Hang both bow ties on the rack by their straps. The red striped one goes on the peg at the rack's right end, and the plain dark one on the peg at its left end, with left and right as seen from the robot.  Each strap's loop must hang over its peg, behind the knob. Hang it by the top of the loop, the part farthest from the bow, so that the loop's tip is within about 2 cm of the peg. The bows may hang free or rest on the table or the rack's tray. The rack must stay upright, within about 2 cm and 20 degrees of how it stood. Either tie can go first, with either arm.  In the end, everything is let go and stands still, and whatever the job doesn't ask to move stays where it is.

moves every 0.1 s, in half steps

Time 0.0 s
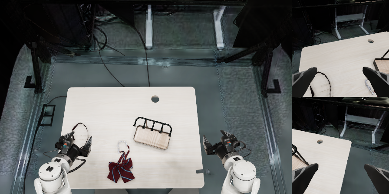C565 R577760324478557579596498528083e565752205 L428763323523558578596500472083e439751202

L506508500498506504500
L512516501496510506500
L522528504493516509500
L528536504491522513500
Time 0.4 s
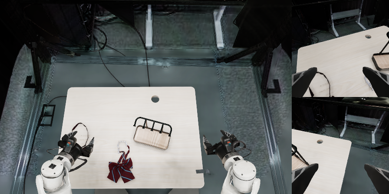C565 R577760324478557579596498528083e565752205 L431766323526562574593505464083e434750203

L528536502491522513495
L524532504493518511495
L526530504493518511492
L526532504493520511495
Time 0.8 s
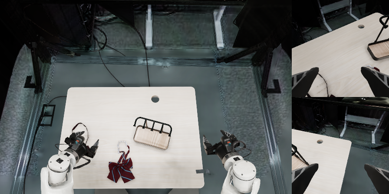C565 R577760324478557579596498528083e565752205 L436773324530568567586510451075e427748205

L526532504493520511493
L526532504491520513495
L526530504491520511493
L522528504493518511495e484502527
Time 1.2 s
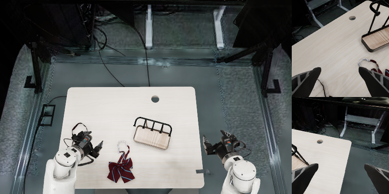C565 R577760324478557579596498528083e565752205 L441779325532575558578514439067e420746210

L522532504493518511493e488502527
L528532506493520511495
L526532504493520513493
L524530504493520511495
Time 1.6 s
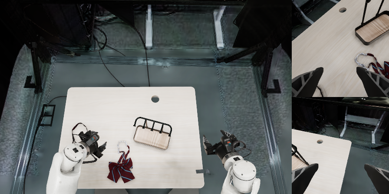C565 R577760324478557579596498528083e565752205 L445785325533580551568517429060e416746215

L524530504491518511493
L522530506491518511495
L524530504493520511493
L524534504493520513495e495502538
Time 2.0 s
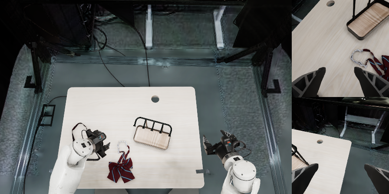C565 R577760324478557579596498528083e565752205 L451792326532586541555518418051e412745224

L524534504493520513493e499504540
L526530506493520511495
L522528504491518511493
L520528504493518511495
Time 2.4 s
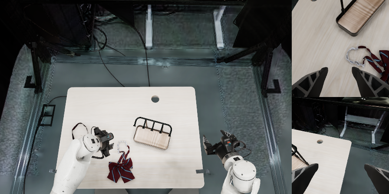C565 R577760324478557579596498528083e565752205 L455797327530590533543518411044e411745231

L522532504493518513493
L524534504491520513495
L524530506491520511493
L522530506493518511495
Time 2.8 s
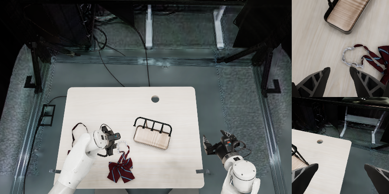C565 R577760324478557579596498528083e565752205 L460804327525594523527516405035e412745241

L524532504493520511493
L526534504491522513495
L520526506493516511495
L514516503495510508500
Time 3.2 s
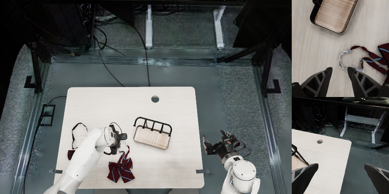C565 R577760324478557579596498528083e565752205 L465810328520597515514512402028e415745249

L506508500e495492516
Le491492507
L496500502
hold
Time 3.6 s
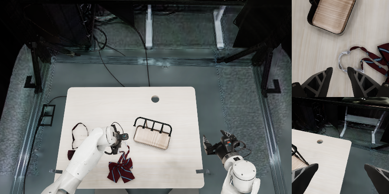C565 R577760324478557579596498528083e565752205 L466811328519597514512512401027e415744251

hold
L502516504
L504532506
L507546509
L507554509
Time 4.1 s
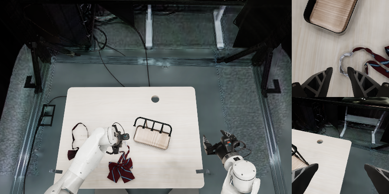C565 R577760324478557579596498528083e565752205 L466817330519597514512512401027e417746251

L507548507
L506538504
L506528504
L506526502
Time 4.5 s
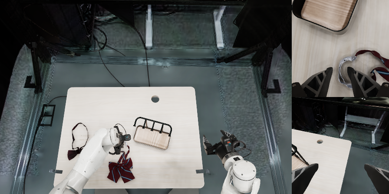C565 R577760324478557579596498528083e565752205 L468825331519597514512512401027e421748252

L504514502500500500473
L502504502500500500473
L502500502502500498486
hold
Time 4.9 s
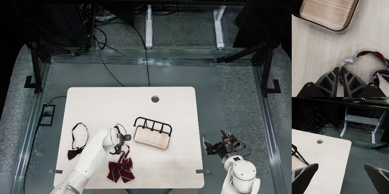C565 R577760324478557579596498528083e565752205 L468826331519597515512512402004e421748252

hold
hold
hold
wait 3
L500484494
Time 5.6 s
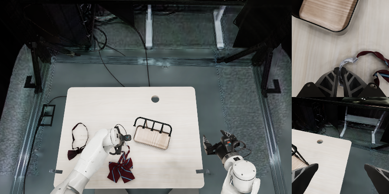C565 R577760324478557579596498528083e565752205 L468826331519597515512512402003e421748252

L503470488
L509456485506504500498
L513452483508506499498
L517450483510508499498
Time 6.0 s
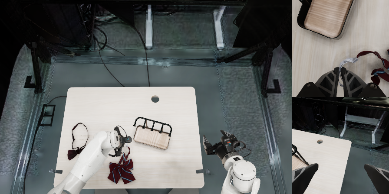C565 R577760324478557579596498528083e565752205 L470817328520596518510516402003e417747248

L519448485510508499498
L521448484510508497498
L523448486512506497498
L523450488512506497498
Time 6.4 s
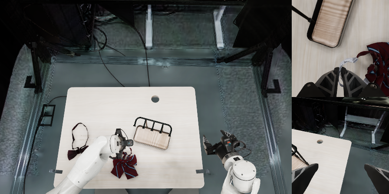C565 R577760324478557579596498528083e565752205 L474807325523594524506523403003e413745245

L525450490512506497498
L525450492512506497498
L529450492514506497498
L529450492514506497498
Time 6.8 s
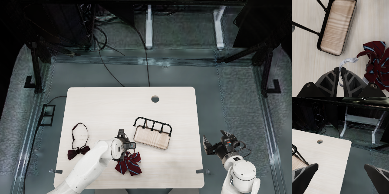C565 R577760324478557579596498528083e565752205 L479797323526591532502532405003e411744243

L533452491514508495498
L533454491514508495498
L533454491514508495498
L535454493514508495498
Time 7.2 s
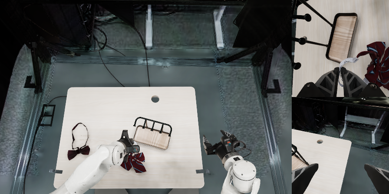C565 R577760324478557579596498528083e565752205 L484788322530587539499541409003e410744241

L537456493516508495498e511510485
L537458493517508493498e516514481
L541460493515508491498
L538460499517506493498
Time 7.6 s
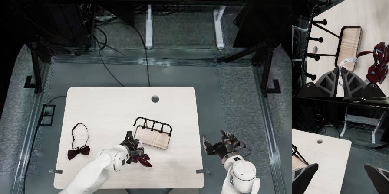C565 R577760324478557579596498528083e565752205 L492779321536580548496553415003e412746238

L540464497517506493498
L541466495515508493498
L541468495515508493498
L542472497517508491498
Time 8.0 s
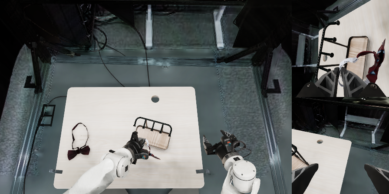C565 R577760324478557579596498528083e565752205 L500772321543572555495562422003e414747237

L542478497515508491498
L542482497515506493498
L544484500515506493498
L546492498513508491498
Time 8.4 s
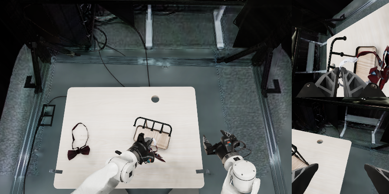C565 R577760324478557579596498528083e565752205 L509768321549563560495571430003e417749236

L542498501515508493498
L542510501513506493498
L546518502513506493498e526514482
L536526501508504495498
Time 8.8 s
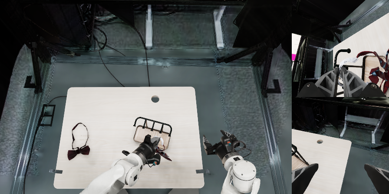C565 R577760324478557579596498528083e565752205 L517769322555554564496578438003e420751233

L526526500504504496498
L514516501
L506506500
hold
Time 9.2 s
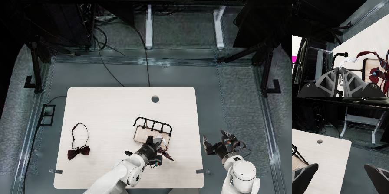C565 R577760324478557579596498528083e565752205 L520771322557552564496579439003e422752232

hold
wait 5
L511502509
L521502518
L530504526
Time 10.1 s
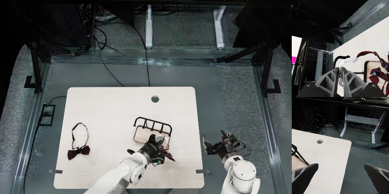C565 R577760324478557579596498528083e565752205 L522771324557552563496579439003e424753234

L534504531502500502498
L532508533
L526510532
L516514531
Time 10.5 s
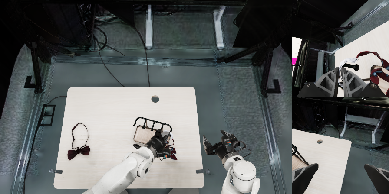C565 R577760324478557579596498528083e565752205 L529773330557552564495579439003e431755240

L510516529
L504516522
L501514516
L497514508500500500519
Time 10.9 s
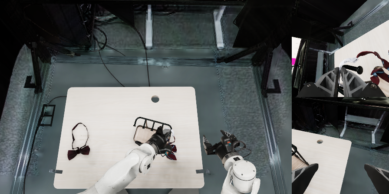C565 R577760324478557579596498528083e565752205 L530776334557552564495579440005e434755243

L494512504500500500519
L490514503500500500521
L486520501500500500509
L490514501
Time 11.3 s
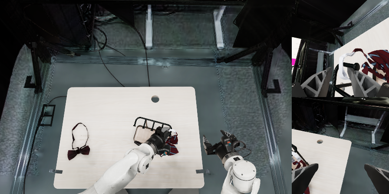C565 R577760324478557579596498528083e565752205 L529778334557552564494580440028e433755242

L494508500
hold
hold
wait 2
L489492491
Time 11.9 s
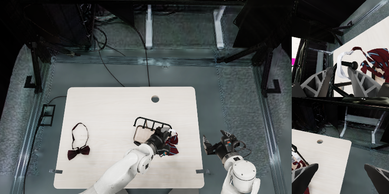C565 R577760324478557579596498528083e565752205 L528779334557552564494580440028e432755241

L479484480
L472474470
L467470463
L448478468494492498500
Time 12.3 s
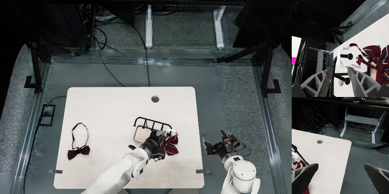C565 R577760324478557579596498528083e565752205 L523775329557552564494580440028e427753238

L432488475486486497500
L405504482480478498500
L386512491476474496500
L376520494472470496500
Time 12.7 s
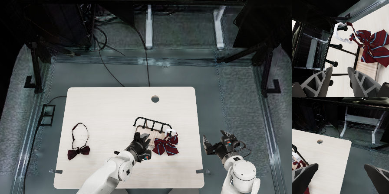C565 R577760324478557579596498528083e565752205 L501777325547562563508568427028e417749228

L374522500470470498500
L375524502472470498500
L373524508472468498500
L377530510472470498500
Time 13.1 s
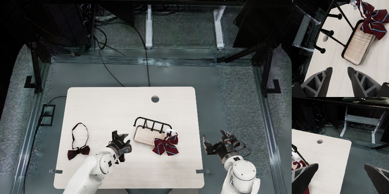C565 R577760324478557579596498528083e565752205 L476782326536574558526551418028e411744223

L374532516472470498500
L374536518472470498500
L374536522472470498500
L375538528472470498500
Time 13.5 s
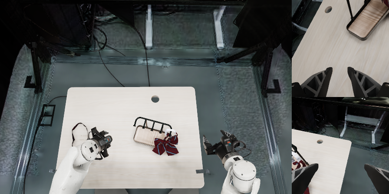C565 R577760324478557579596498528083e565752205 L454788328527583549542535417028e408742224

L377538532472470498500e497502540
L379540534472470498500e498500550
L381540539474470498500
L380542541474470498500
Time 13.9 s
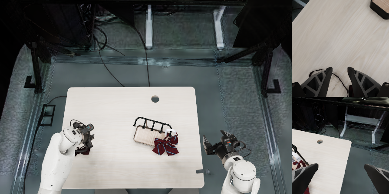C565 R577760324478557579596498528083e565752205 L427797336519592535562516423028e407741236

L384544541472472498500
L388546541472472498500
L390544543476472498500
L411538537480478498500
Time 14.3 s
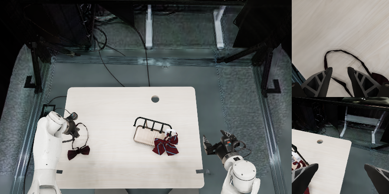C565 R577760324478557579596498528083e565752205 L405806345515596522575503434028e407737253

L430534528482482497500
L452524520486486497500
L467516513490490499500
L485508507
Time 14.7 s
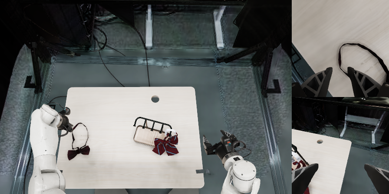C565 R577760324478557579596498528083e565752205 L395810349515598515581497441028e409733265

L496504502
hold
hold
hold
L504516502
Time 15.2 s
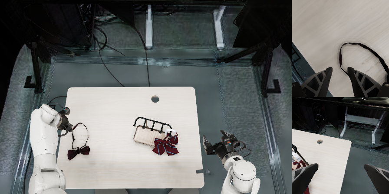C565 R577760324478557579596498528083e565752205 L395811349515598515581497441028e410733266

L506530504
L510548505
L509554509
L508550505
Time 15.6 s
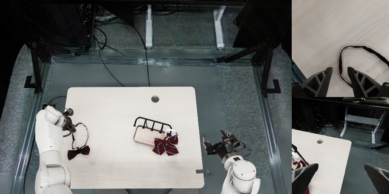C565 R577760324478557579596498528083e565752205 L397820351515598515580497441028e414733270

L504538502
L502530502
L504526502
L502514500500498500472
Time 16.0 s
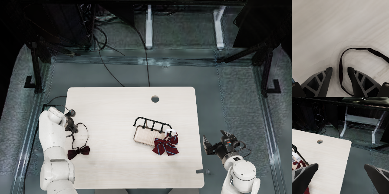C565 R577760324478557579596498528083e565752205 L397825352515598515581497441022e418732275

L502506498500500500472
L500502498500500500485
L498500498500500500495
L498500498498500500495
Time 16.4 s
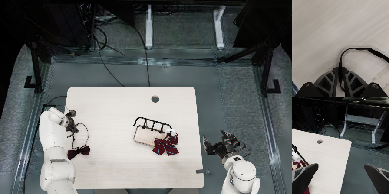C565 R577760324478557579596498528083e565752205 L398826352515598515581497441006e418732275

L498500498498498500495
hold
hold
hold
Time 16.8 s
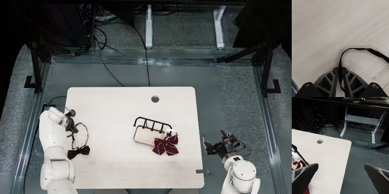C565 R577760324478557579596498528083e565752205 L397826352515598515581497441006e418732275

hold
L504484500500502498495
L506466502
L507448507502502494496
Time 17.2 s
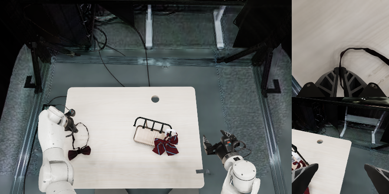C565 R577760324478557579596498528083e565752205 L399822351517598514580495441003e416732273

L513440509503504490500
L513438507505508486500
L518440505505510486500
L518442501503510486500
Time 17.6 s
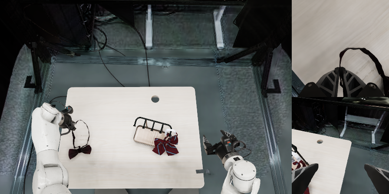C565 R577760324478557579596498528083e565752205 L402810351527595514576488436002e412732269

L524442502503508486499
L524444500509508491499
L528448498511510493499
L531452494514510497499e466498451
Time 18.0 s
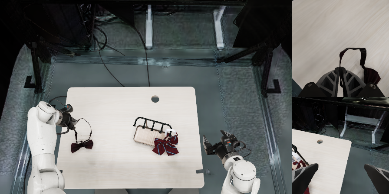C565 R577760324478557579596498528083e565752205 L408800351534592518571487431002e408732264

L530450496518508501499e460498445
L529458488518510505499
L537460493520510504499
L533460493520508502499
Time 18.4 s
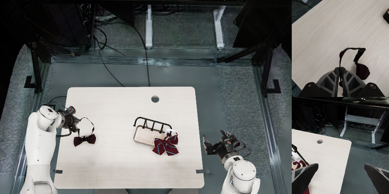C565 R577760324478557579596498528083e565752205 L414792349534590528567497426002e402733253

L535462491520510502499
L533464491520508502499e482498452
L537466491520508502499e486498455
L535468489520508504499
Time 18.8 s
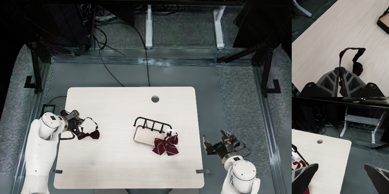C565 R577760324478557579596498528083e565752205 L421785347534586538563509423002e400734244

L539468489520510502499
L539470489520510500499
L539472489520508500499
L539474487520508500499
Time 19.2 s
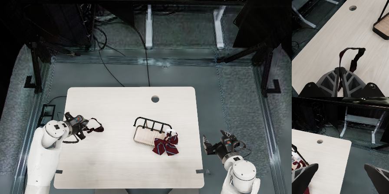C565 R577760324478557579596498528083e565752205 L428780345536580548559520422002e401736236

L541474487520508500499
L541476487520508500499
L541478487520510500499
L541480489520508500499
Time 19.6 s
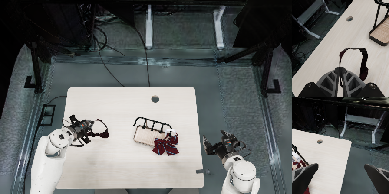C565 R577760324478557579596498528083e565752205 L436776343540572556554531422002e403738228

L541480489520508500499
L543480487520508498499
L541482487520508498499
L541484487518508497499
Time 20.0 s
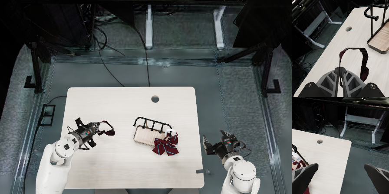C565 R577760324478557579596498528083e565752205 L444773340544563564550541424002e407741221

L541486487518508497499
L543486487518508497499
L545490488518508497499
L547492488518508497499
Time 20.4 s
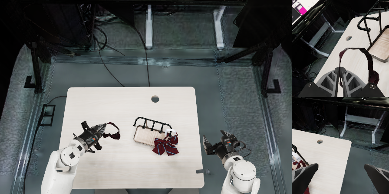C565 R577760324478557579596498528083e565752205 L453770338548553569547551428002e410742215

L549494488518508497499
L549496488518508495499
L549498488518508495499
L549502490516508495499
